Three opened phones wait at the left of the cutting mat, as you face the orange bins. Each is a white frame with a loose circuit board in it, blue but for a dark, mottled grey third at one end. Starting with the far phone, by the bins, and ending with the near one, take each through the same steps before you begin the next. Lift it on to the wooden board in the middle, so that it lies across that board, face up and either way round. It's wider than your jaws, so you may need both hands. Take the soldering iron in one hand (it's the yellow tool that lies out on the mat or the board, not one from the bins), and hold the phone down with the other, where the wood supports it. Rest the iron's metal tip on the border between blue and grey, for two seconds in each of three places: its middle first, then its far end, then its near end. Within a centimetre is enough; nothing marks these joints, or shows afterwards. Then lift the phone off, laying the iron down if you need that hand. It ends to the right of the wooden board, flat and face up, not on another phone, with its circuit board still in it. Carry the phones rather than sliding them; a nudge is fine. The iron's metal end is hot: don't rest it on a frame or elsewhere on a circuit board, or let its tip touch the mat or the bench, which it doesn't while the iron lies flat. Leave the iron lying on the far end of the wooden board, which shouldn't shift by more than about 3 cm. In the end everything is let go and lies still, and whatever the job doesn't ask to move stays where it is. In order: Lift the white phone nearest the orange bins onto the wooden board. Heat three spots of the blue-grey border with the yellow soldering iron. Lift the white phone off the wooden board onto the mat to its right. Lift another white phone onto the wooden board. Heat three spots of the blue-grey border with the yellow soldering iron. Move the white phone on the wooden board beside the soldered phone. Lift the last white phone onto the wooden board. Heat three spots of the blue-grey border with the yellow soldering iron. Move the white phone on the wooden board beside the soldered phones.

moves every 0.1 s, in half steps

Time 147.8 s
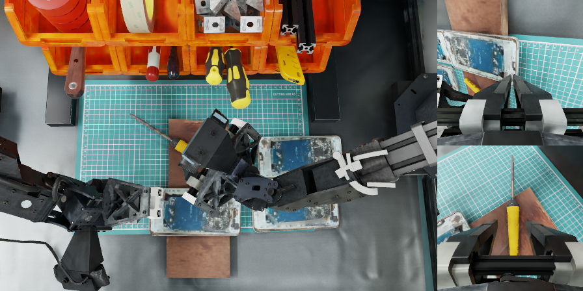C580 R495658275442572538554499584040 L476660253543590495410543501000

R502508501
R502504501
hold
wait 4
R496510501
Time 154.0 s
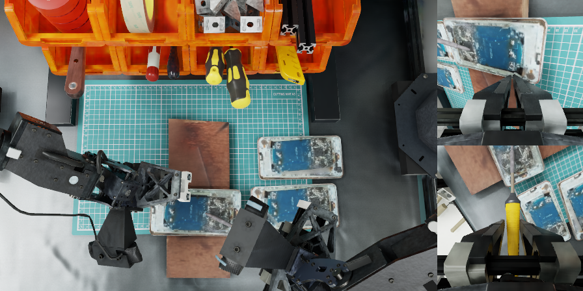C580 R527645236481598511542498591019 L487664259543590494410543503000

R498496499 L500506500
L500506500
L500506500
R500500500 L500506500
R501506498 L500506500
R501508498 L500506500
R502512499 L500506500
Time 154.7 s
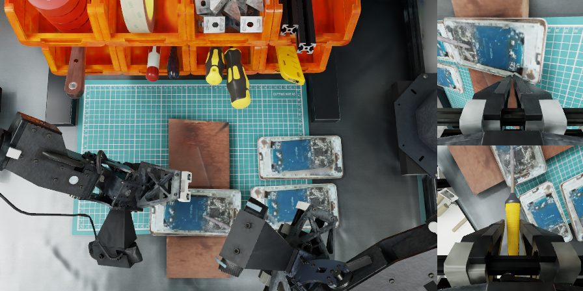C580 R527645235480598510542500591019 L487664259543590494410543503000

R504516501 L500506500
R504516501 L500506500
R505520504 L500506500
R507522506 L500506500
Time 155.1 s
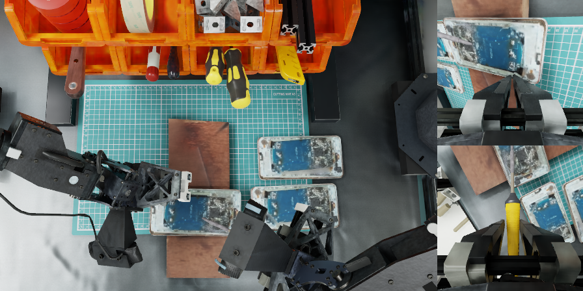C580 R526645234479597509541501591019 L487664259543590494410543503000

R509520507 L500506500
R509520507 L500506500
R509518507 L500506500
R509518507 L500506500
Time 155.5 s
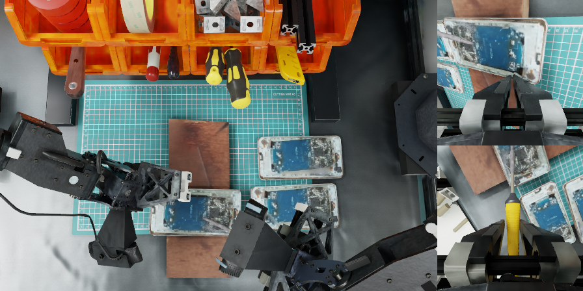C580 R527646234479597509542501591019 L487664259543590494410543503000

R509518507 L500506500
R508518508 L500506500
R509516507 L500506500
R507514506 L500506500
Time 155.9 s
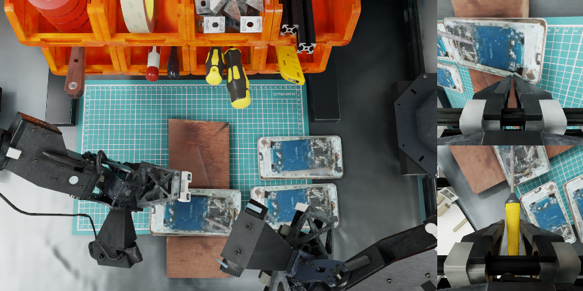C580 R527647234479597509542501591019 L487664259543590494410543503000

R509514507 L500506500
R509514507 L500506500
R507512506 L500506500
R504508501 L500506500
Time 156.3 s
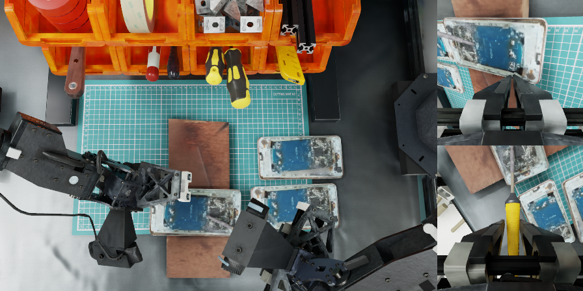C580 R528648235480598510542499591019 L487664259543590494410543503000

R502506501 L500506500
R501506502 L500506500
L500506500
R501502502 L500506500
L499506502
R501502502 L500506500
L500506500
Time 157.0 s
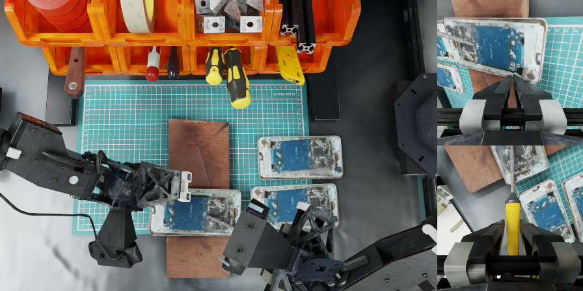C580 R528649235480598510542499591019 L487664259543590494410543503000

R501504502 L500506500
L500506500
L500506500
L500506500
R502502501 L500506500
L500506500
L500506500
L500506500
L500506500
L500506500
L500506500
L500506500
L500506500
L500506500
L500506500
R501492498 L500506500
R500486500 L500506500
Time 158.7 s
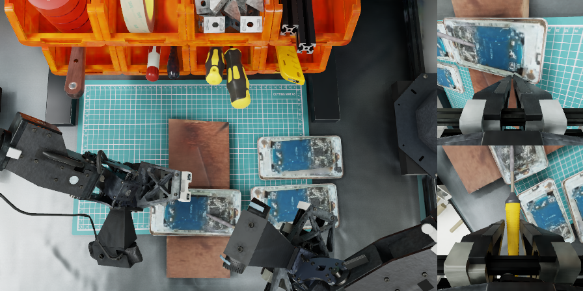C580 R529649235481598511542498591019 L487664259543590494410543503000

R498482514 L500506500
R497482526 L500506500
R494480521 L500506500
R494484528 L500506500
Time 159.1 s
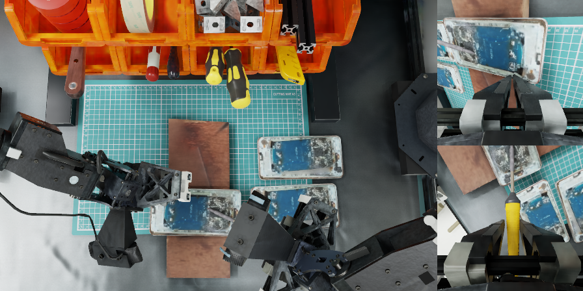C580 R529648238482598511542497591019 L487664259543590494410543503000

R494488528 L498506499
R495488524 L500506500
R496492515 L500506500
R496494507 L500506500
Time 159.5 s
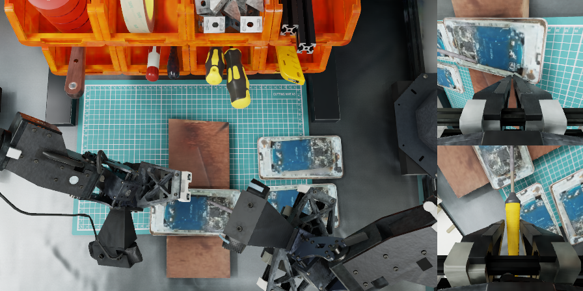C580 R529649241482598511542498591019 L487664259543590494410543503000

R498496501 L500506500
R498498501 L500506500
R499500502 L500506500
R495498503 L500506500
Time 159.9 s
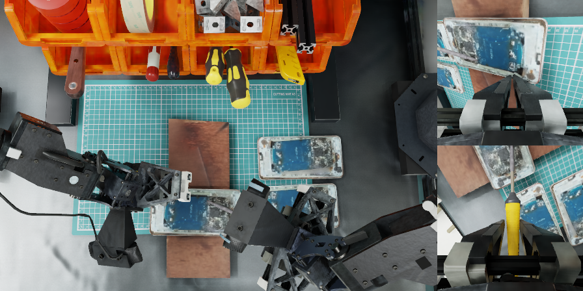C580 R529649241481598511542498591019 L487664259543590494410543503000

R497498503 L498506499
R499500504 L500506500
R499498504 L500506500
R497498503 L500506500
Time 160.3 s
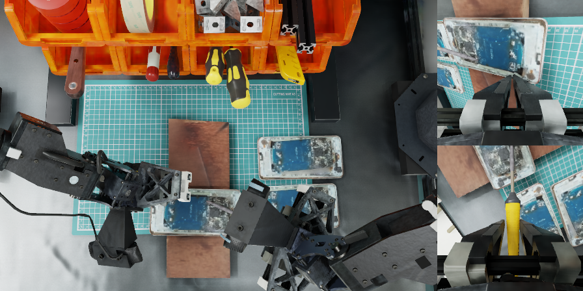C580 R529650241481598510542498591019 L487664259543590494410543503000

R497498503 L498506499
L500506500
R497496503 L500506500
R497498503 L500506500
L500506500
R499498502 L500506500
R501498502 L500506500
R501500502 L500506500
L500506500
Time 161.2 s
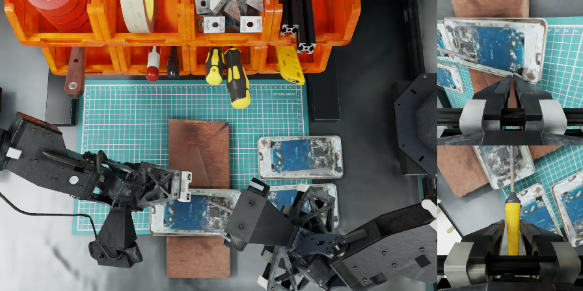C580 R529650242481598510542499591019 L487664259543590494410543503000

L500506500
L500506500
L500506500
R501500498 L500506500
L500504500
L500506500
L500506500
R501500498 L500506500
R502502499 L500506500
L500506500
L500506500
L500506500
L500506500
L500506500
L500506500
L498506499
L498506499
L500506500
L499506502
L500506500
R501492498 L500506500
R501484498 L498506499
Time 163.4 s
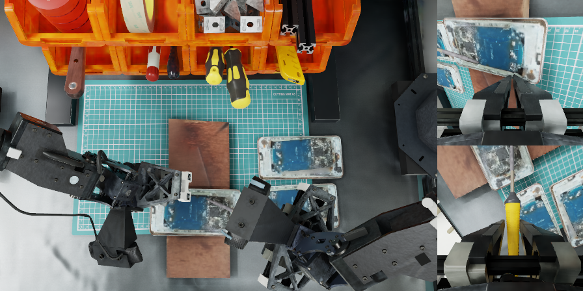C580 R529650242481598511542498591019 L487664259543590494410543503000

R497482472 L500506500
R493480450 L499506502
R492484448 L500506500
R495498451 L500506500
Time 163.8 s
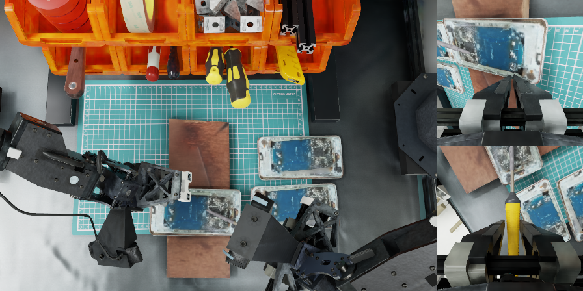C580 R529647236481598511542499591019 L487664259543590494410543503000

R493502459 L500506500
R492502462 L500506500
R493502467 L500504500
R494502478 L500506500
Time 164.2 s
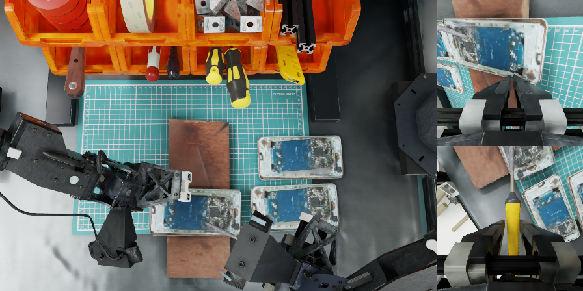C580 R529647231481598511542499591019 L487664259543590494410543503000

R494504486 L500506500
R494508490 L499506502
R494510492 L500506500
R496510493 L500506500
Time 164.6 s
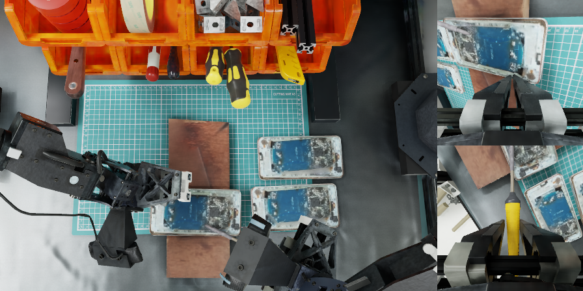C580 R528648230481598510543499590019 L487664259543590494410543503000

R495510495 L500506500
R497512495 L498506499
R499512496 L498506499
R499510496 L498506499
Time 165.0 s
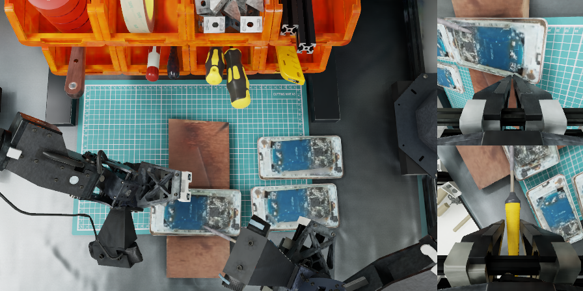C580 R528649230480598510543499590019 L487664259543590494410543503000

R501512498 L500506500
R503510497 L500506500
R501510498 L500506500
R501510498 L500506500
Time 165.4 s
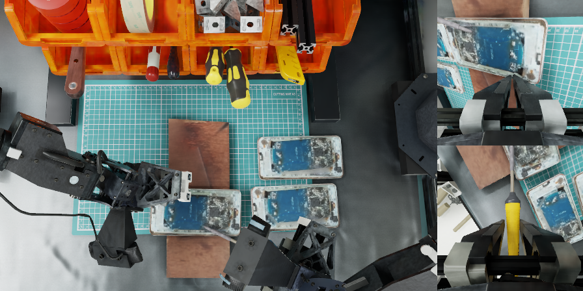C580 R528649230480598510543499590019 L487664259543590494410543503000

R501510498 L500506500
R501508498 L499506502
R502506499 L500506500
L500506500
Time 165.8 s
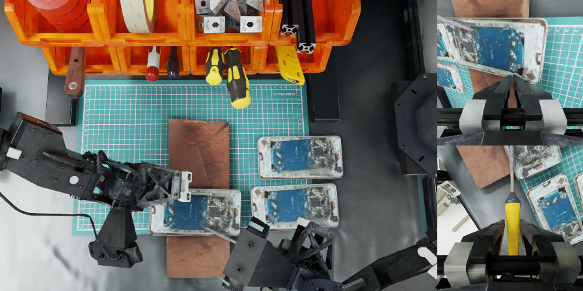C580 R528650230480598510542499591019 L487664259543590494410543503000

L500506500
L500506500
L498506499
L500504500
R502502501 L500506500
L498506499
R502502501 L500506500
L500506500
R500502500 L500506500
L500506500
R502502501 L500506500
L500504500
R502502501 L500506500
L498506499
L498506499
L500506500
L498506499
L500506500
L500506500
L498506499
L500506500
L498506499
R500492500 L500506500
R500484500 L499506502
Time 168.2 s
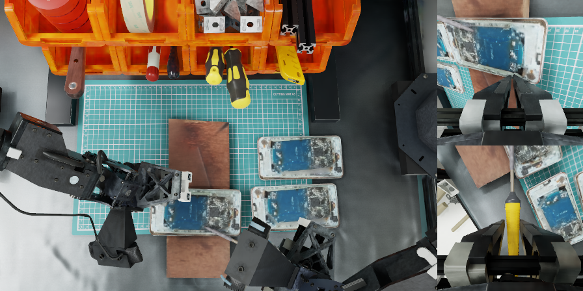C580 R529651230481598511542498591019 L487664259543590494410543503000

R493472509501500504490 L487488496499498502514
R485460517502502509490 L474468495499500502507
R463466535502504515490 L468472489499500502513
R448478554505504518490 L470478479499502498509
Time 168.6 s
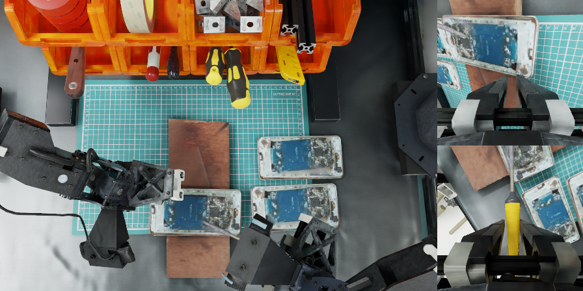C580 R527649233478597514542497591019 L483662259541591494409541502013

R436490567507506521490 L472484475499502498507
R452490551504506516490 L483486481
R454494552504506516490 L486486484499500498512
R448498558505506518490 L483488485499500498512
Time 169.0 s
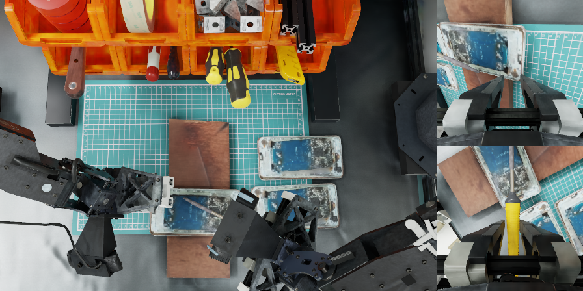C580 R520649242470594518545497589019 L479662257541591494409541502024

R441500569507506519490 L478488481501502498506
R456498552504506514490 L486490484
R458506553505506512490 L487490486499502498506
R453514557506504514490 L491490489499500498506
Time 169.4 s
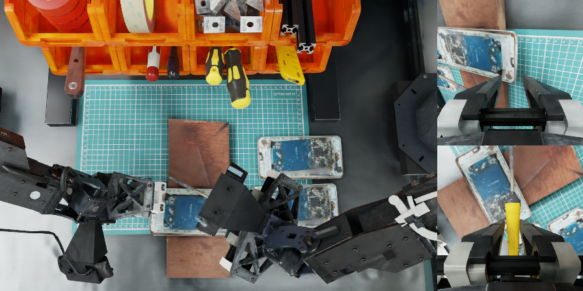C580 R512650250463591521548499588019 L477661255541591495409541502031

R449518563508504515490 L489488489
R447522572510506515490 L491488487
R447522572510506515490 L491490489
R453522566509506513490 L494492490
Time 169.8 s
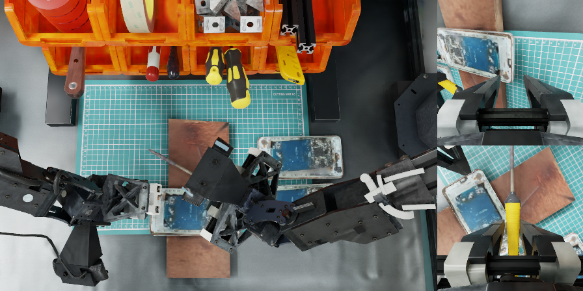C580 R504654261456586527551499586019 L475661254541591495409541502033

R455522566509504513490 L494492490499502498506
R458522563509504513490 L496492491499502498506
R459518559507504510490 L496490491
R469512545506502508490 L496490491
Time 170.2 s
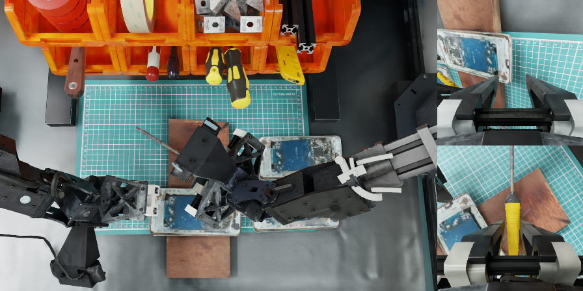C580 R498658270452582531553499585019 L474661254541591494409541503038

R477514537505502505490 L498490491
R482516528505502505490 L498492491
R484516527 L498492493
R487514525 L500490494
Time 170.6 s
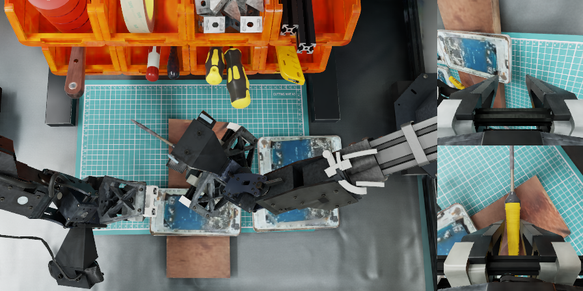C580 R495661273450580533553499585019 L474661253541591494409542503038

R488508521 L500494494
R491510518 L499496496
R493510517
R493512517
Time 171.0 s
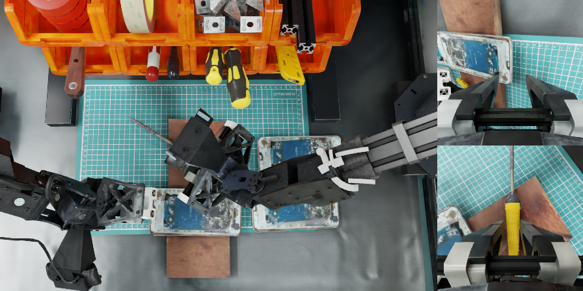C580 R495664274450580533553499585019 L474660253542591494409542503038

R493512517
R496508515
R496502515
R496502513
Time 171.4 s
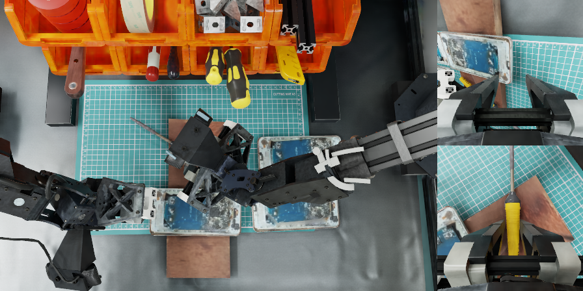C580 R494665275450580533553499585019 L474660253542590494409542503038

R497500512
R496498513
R497498512
R497498510
R498500506
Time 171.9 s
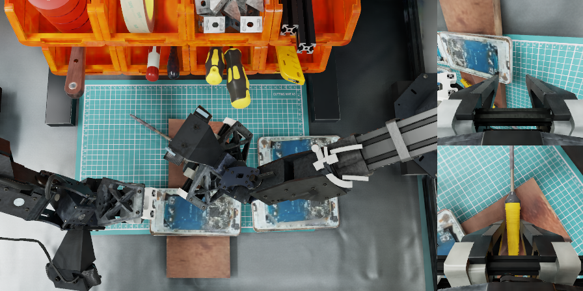C580 R494665276450580534554498584019 L474660253542591494409542503038

hold
hold
hold
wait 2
R499498502501500502521
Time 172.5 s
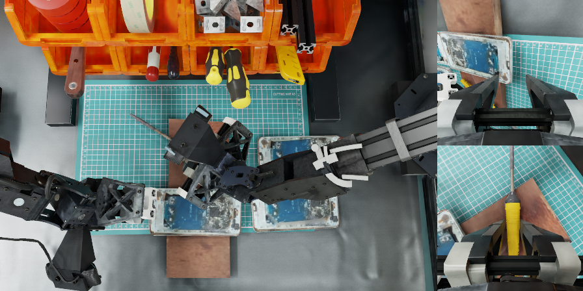C580 R494665276450580534554498584021 L474660253542591494409542503038

R500500500501500502521
R500500500500500500516
hold
hold
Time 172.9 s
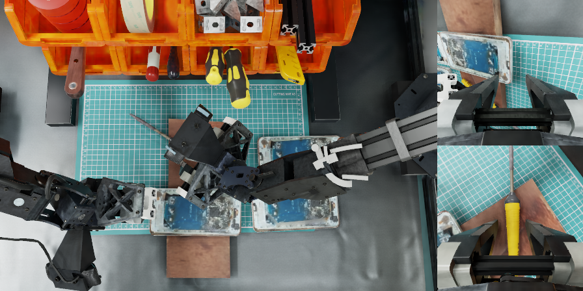C580 R494665276449579534554499584038 L474660253542591494409542503038

hold
hold
R505476491
R508454479
R517446463488508499500 L502500499496502501500
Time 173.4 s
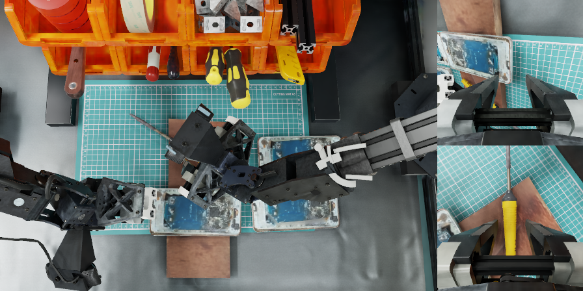C580 R496663276452581535556497583038 L474660252542591493409542503038

R521450448476516495500 L502500499492504500500
R526466443469522493500 L505498497490504499500
R528476445466522495500 L506498502487502501500
R528478445464522496500 L504500501487502501500
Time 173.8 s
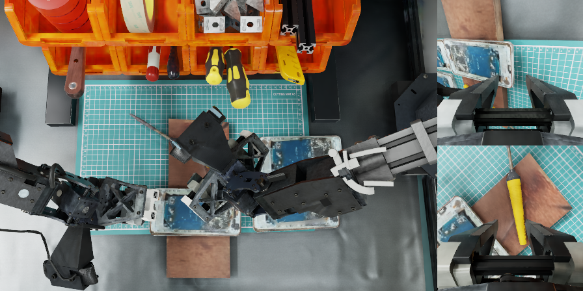C580 R501660268461588526567507574038 L475660251541590487410542505038

R528478445464522496500 L503498503487500501500
R528480445464520496500 L504500501487502501500
R528480445465518499500 L501502502487502501500
R530484446465518500500 L503500503485502500500
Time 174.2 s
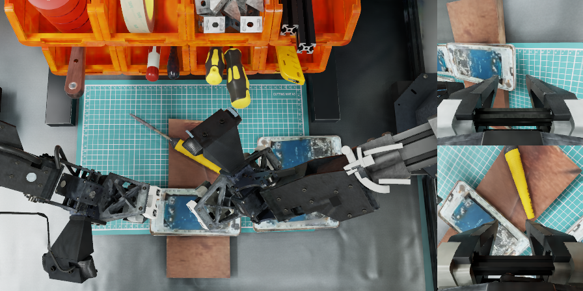C580 R506659261467593513576519562038 L475659250541589479410543505038

R533490449465516500500 L503500503483502501500
R532494451464516502500 L504500501481502503500
R531498457466516503500 L504500501481500503500
R522496467476512504500 L502502501485498502500
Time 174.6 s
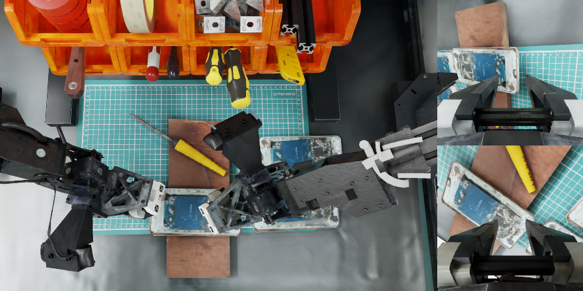C580 R511659254467594498582530548038 L476658250541586469410544505038

R518496472480508505500 L501506502487500503500
R515496475482506505500 L499508502489502503500
R517496476482506503500 L497510503490500506500
R515496477484506504500 L498510501490500506500
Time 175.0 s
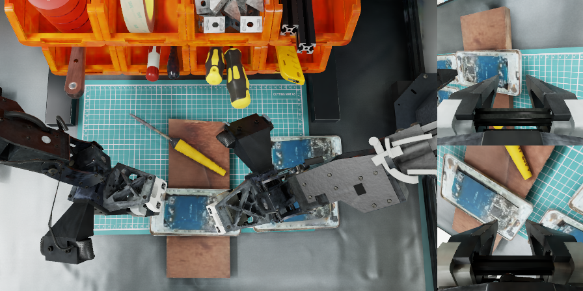C580 R514660251466593491584535541038 L477658249540584463411545504038

R509494482489502503500 L498510501493500504500
R509494482488502505500 L499510504493500504500
R512496480488504505500 L499508504493500504500
R512496480488504505500 L501508504493500504500
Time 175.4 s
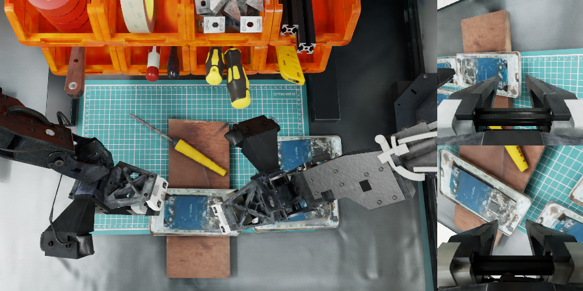C580 R515661249464592486585539536038 L477658249539583459410544504038

R509494484491502504500 L499508502495500505500
R506494487 L499508504
R503492490 L501506504
R503494490 L503506505
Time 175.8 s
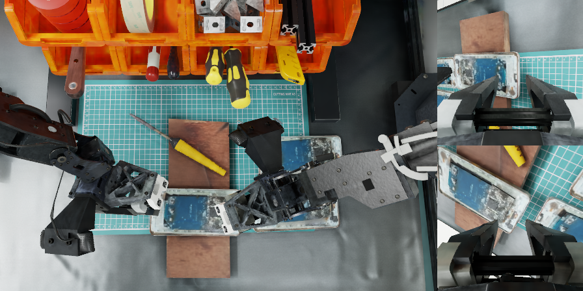C580 R516661249463592485586540533038 L477658249538582458410543503038

R500494492 L501506504
R502494492 L501504502
R502494492
R502496494
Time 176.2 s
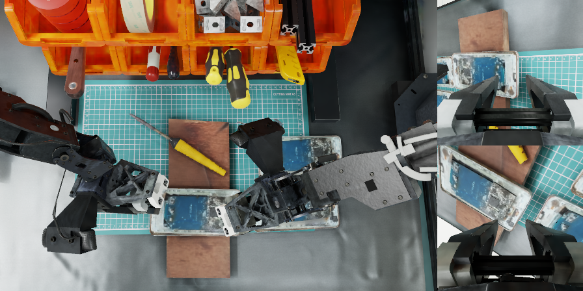C580 R516660248463591484585541534038 L477659250537583458409542503038

hold
hold
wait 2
R500510500500498500500 L505510497500498500500
R503518497500496500500 L510516494
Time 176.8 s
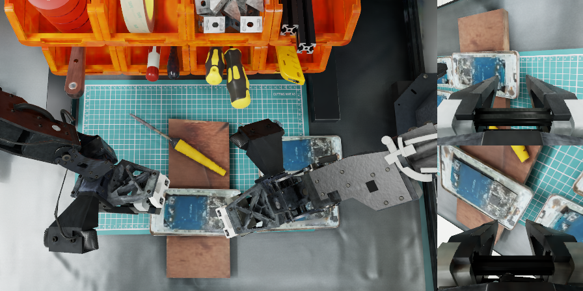C580 R516660247462591483584542534038 L477660250537582458409542502038

R504522495500494500500 L508522494500496500500
R504530495 L506522493500496500500
R500528500 L506516493
R498522501 L506510493
